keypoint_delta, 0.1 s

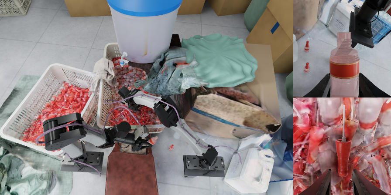R -48 1043 553, 8 93 36, 33 -36 87, 25. L 35 882 241, 92 39 -9, 8 -40 -91, 30. Camera 1324, 2 86 50, 100 -2 0

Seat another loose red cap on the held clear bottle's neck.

R503509501505496511502497503 L500500500498512527502488473
